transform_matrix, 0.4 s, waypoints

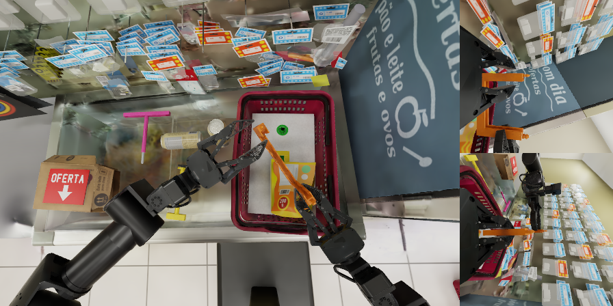R 337 -100 324, 85 53 5, 52 -85 11, 16. L 457 -3 400, 52 -85 10, -80 -52 -31, 46. Camera 296 -6 882, 24 12 -96, -1 -99 -13
right matrix: -0.097 0.521 0.848 0.337 0.064 -0.847 0.528 -0.100 0.993 0.105 0.049 0.324; gripper: 0.016
left matrix: -0.314 -0.796 0.517 0.457 -0.080 -0.520 -0.850 -0.003 0.946 -0.309 0.100 0.400; gripper: 0.046

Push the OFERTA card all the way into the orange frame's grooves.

right matrix: -0.099 0.520 0.848 0.337 0.063 -0.848 0.527 -0.100 0.993 0.106 0.051 0.324; gripper: 0.000
left matrix: -0.431 -0.776 0.461 0.430 -0.192 -0.420 -0.887 0.073 0.882 -0.470 0.032 0.386; gripper: 0.059
